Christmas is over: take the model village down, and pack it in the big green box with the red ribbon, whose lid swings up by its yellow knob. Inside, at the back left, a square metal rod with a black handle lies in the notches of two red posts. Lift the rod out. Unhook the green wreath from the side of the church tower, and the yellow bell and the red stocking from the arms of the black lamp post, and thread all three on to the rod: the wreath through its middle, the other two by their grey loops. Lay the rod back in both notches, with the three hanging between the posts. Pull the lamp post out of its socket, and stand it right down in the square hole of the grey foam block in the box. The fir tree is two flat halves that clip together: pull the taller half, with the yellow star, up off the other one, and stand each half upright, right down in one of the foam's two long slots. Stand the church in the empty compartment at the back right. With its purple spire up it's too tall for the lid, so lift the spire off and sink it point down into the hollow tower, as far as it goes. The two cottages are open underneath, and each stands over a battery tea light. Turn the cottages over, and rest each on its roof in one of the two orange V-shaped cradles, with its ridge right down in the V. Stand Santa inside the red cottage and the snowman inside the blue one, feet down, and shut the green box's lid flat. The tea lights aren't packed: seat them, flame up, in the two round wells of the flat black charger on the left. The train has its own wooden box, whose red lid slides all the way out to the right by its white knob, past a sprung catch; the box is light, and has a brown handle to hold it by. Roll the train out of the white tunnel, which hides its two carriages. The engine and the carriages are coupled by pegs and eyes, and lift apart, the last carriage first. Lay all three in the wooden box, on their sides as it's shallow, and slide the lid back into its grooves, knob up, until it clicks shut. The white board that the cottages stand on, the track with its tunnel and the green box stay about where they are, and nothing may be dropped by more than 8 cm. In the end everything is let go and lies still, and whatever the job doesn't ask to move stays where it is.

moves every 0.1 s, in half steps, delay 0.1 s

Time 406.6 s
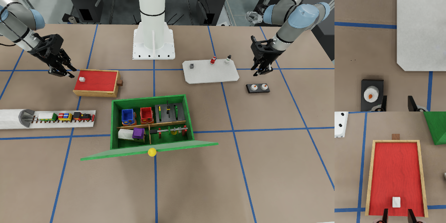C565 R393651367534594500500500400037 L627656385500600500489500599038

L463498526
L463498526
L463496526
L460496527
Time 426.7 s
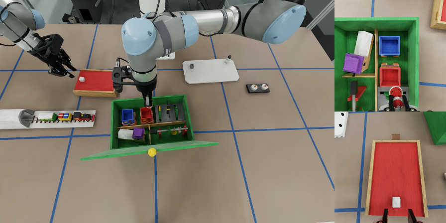C565 R393651367534594500500500400037 L488637324500600501488500599017

L488508488
L490508490
L492506490
L491506492
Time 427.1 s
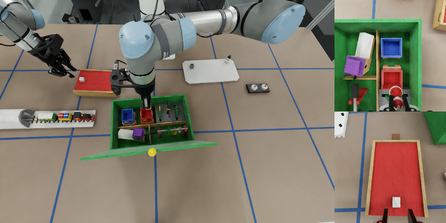C565 R393651367534594500500500400037 L487638322500600501488500599017

L491506492
L491504492
L493504495
L493504495
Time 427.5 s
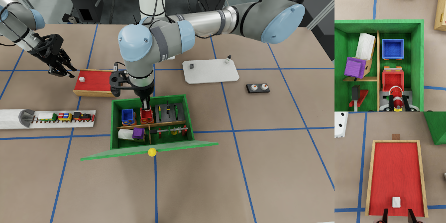C565 R393651367534594500500500400037 L486639321500600500488500599017

L492502497
L492502497
L492502497
L492504497
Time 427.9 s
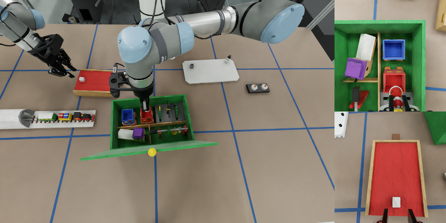C565 R393651367534594500500500400037 L485640321500600500488500599017

L492504497
L492504497
L492504497
L492504499
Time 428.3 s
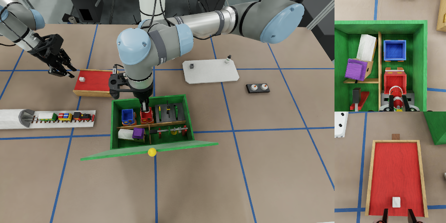C565 R393651367534594500500500400037 L485641320500600500488500599017

L492502499
L494500499
L494500501
L496498501
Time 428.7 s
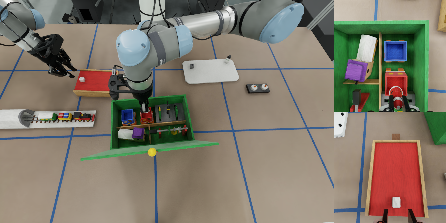C565 R393651367534594500500500400037 L485641320500600500488500599017

L496498501
L496498501
hold
hold
hold
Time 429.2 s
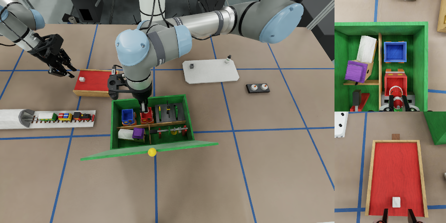C565 R393651367534594500500500400037 L484641320500600500488500599017

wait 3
L502512500
L500524500
L500534500
L500540500
L502534500
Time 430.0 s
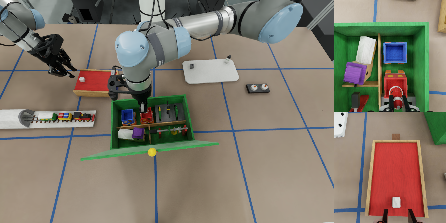C565 R393651367534594500500500400037 L483643320500600500489500599017

L504534501
L504532501
L504532501
L504532501
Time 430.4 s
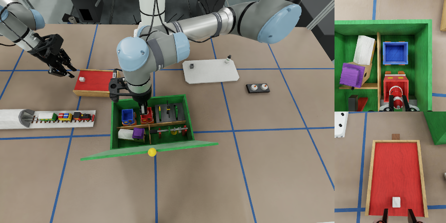C565 R393651367534594500500500400037 L483647320500600500489500599017

L504530501
L504528501
L504526501
L504524501
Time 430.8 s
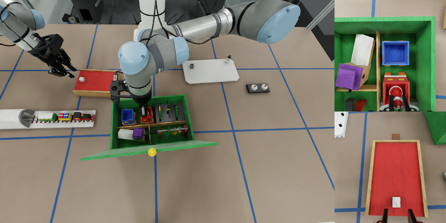C565 R393651367534594500500500400037 L483650320500600500489500599017

L504522501
L504520501
L504520501
L504518501
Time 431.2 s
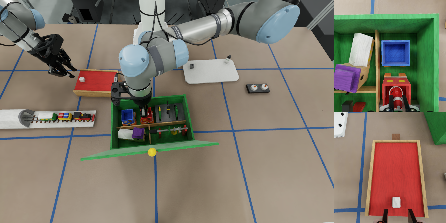C565 R393651367534594500500500400037 L483652320500600500489500599017

L504516501
L504516501
L504514501
L504514501
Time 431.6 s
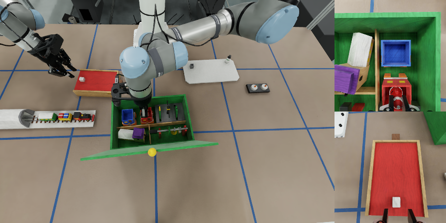C565 R393651367534594500500500400037 L483653320500600500489500599017

L504512501
L504512501
L504512501
L504512501
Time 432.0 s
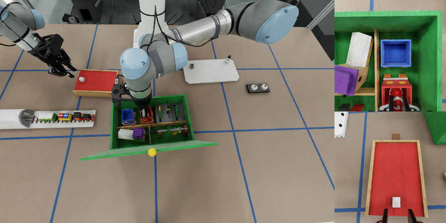C565 R393651367534594500500500400037 L483655320500600500489500599017

L504512501
L506512501
L506512499
L506512499
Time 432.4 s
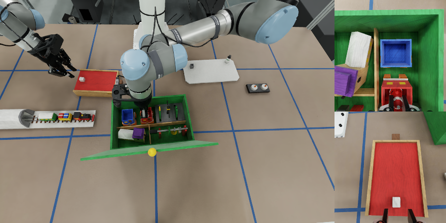C565 R393651367534594500500500400037 L483655320500600500489500599017

L504510499
L504508501
L504506501
L504504501
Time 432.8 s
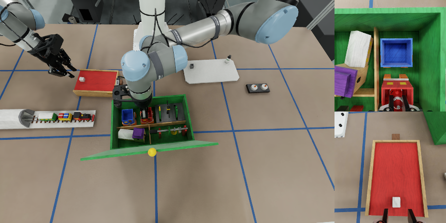C565 R393651367534594500500500400037 L483656320500600500489500599017

L504504501
L504504501
L502502500
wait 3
L500500500500500500514
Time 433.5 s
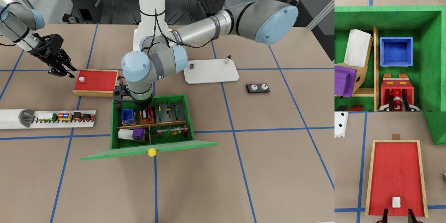C565 R393651367534594500500500400037 L484657320500600500488500599017

L500500500500500500513
L500500500500500500513
L500500500500500500513
L500500500500500500511
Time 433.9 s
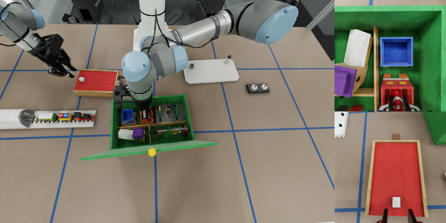C565 R393651367534594500500500400037 L484657320500600500488500599031

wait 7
L500470500
L500440500
L527416521500500500508
L554402540500500500508
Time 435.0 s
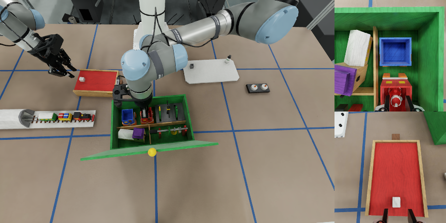C565 R393651367534594500500500400037 L484653321500600501488499599030

L561420546500500500508
L561442546500500500508
L554462540
L546476535
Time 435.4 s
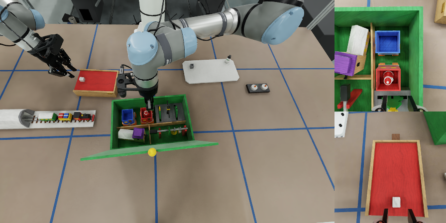C565 R393651367534594500500500400037 L491644326500600501489499599038

L543484530
L541488530
L539490530
L537492529
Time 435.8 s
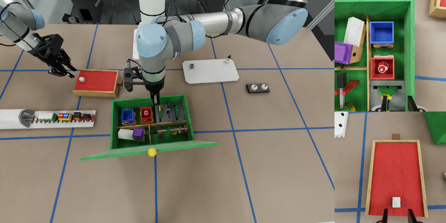C565 R393651367534594500500500400037 L496643330500600501488499599038

L535494531
L537494531
L537494531
L537494531
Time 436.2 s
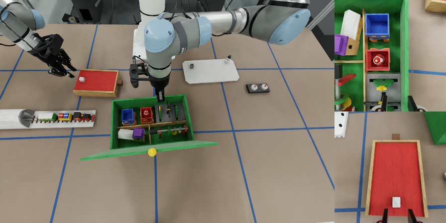C565 R393651367534594500500500400037 L500642334500600501488499599038

L537492531
L537492531
L537492531
L535492531
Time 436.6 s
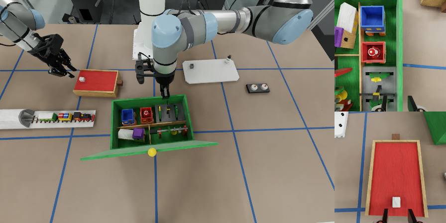C565 R393651367534594500500500400037 L505641337500600501488499599038

L535494531
L537494531
L537494531
L537494531
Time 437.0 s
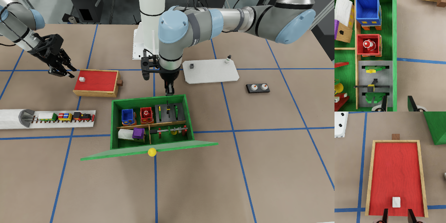C565 R393651367534594500500500400037 L509641341500600501488499599038

L537494531
L537494531
L539494532
L537494529
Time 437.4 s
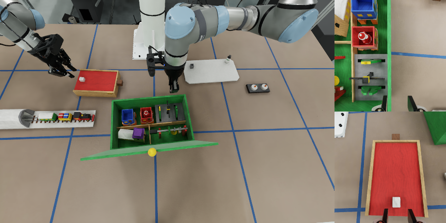C565 R393651367534594500500500400037 L514640345500600501488499599038

L537494529
L535494531
L537494531
L537496531
